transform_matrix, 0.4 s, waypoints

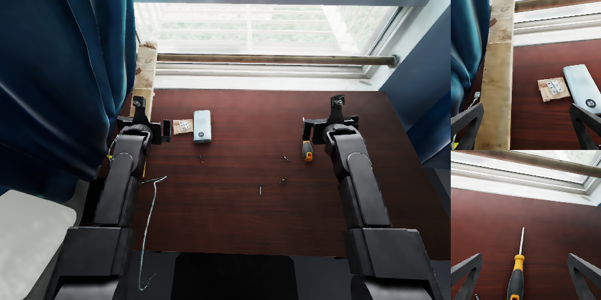R 616 -266 175, 85 -8 -52, 0 -99 14, 99. L 609 282 178, 85 10 -51, 3 -99 -15, 99. Base. Camera 217 24 684, 50 3 -87, 2 -100 -2
right matrix: 0.524 -0.003 0.852 0.616 0.122 -0.990 -0.078 -0.266 0.843 0.144 -0.518 0.175; gripper: 0.099
left matrix: 0.519 0.027 0.854 0.609 -0.115 -0.988 0.101 0.282 0.847 -0.150 -0.510 0.178; gripper: 0.099
base: 0.000 0.000 0.000

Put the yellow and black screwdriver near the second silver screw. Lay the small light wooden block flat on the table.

base: 0.019 0.000 0.001
